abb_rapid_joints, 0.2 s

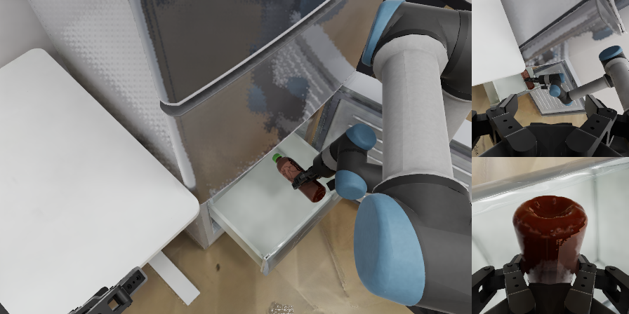R joints -238 10 94 -186 -68 138, 401 -456 -408, 25 32 -92, 25 89 38, 56. L joints -195 -65 151 -214 -140 -18, 356 98 218, 18 -84 -51, -36 -54 76, 85. Camera 187 59 757, 33 -33 -89, -71 -71 0
T_ROB_R: MoveAbsJ [-237.6,10.3,93.6,-185.7,-67.7,137.9], vmax, fine, tool0;
T_ROB_R: g_MoveTo 56.1;
T_ROB_L: MoveAbsJ [-195.0,-65.4,151.0,-213.5,-139.9,-17.7], vmax, fine, tool0;
T_ROB_L: g_MoveTo 84.9;

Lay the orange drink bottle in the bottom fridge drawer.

T_ROB_R: MoveAbsJ [-235.5,12.5,89.4,-185.1,-66.9,138.0], vmax, fine, tool0;
T_ROB_R: g_MoveTo 16.2;
T_ROB_L: g_MoveTo 85.0;
